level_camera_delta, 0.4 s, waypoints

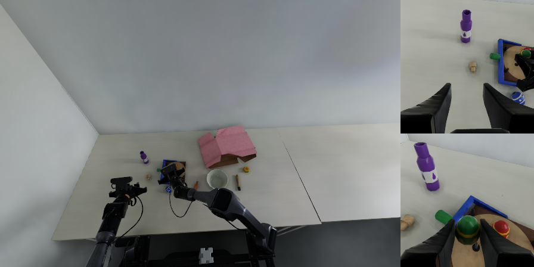R -183 906 455, -46 45 76, 86 1 51, 30. L -327 797 311, -10 71 70, 99 0 14, 40. Camera 987, 1 77 64, 100 -2 0

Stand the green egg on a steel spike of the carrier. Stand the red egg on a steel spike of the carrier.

R508514507501506500495 L500500500500500501499
